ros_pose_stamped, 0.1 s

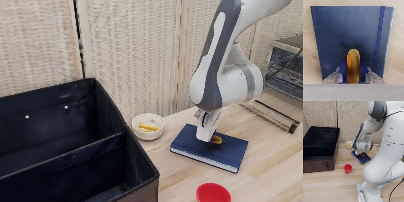R 388 0 45, 0 0 -100, -51 86 0, 21. Camera -89 508 559, 74 -46 -50, -52 -85 0
pose: {position: {x: 0.3882, y: 0.0000, z: 0.0449}, orientation: {x: 0.262, y: -0.965, z: 0.000, w: 0.001}}
gripper: {position: 0.0214}

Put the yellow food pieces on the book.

pose: {position: {x: 0.3885, y: 0.0003, z: 0.0386}, orientation: {x: 0.262, y: -0.965, z: -0.002, w: 0.000}}
gripper: {position: 0.0166}
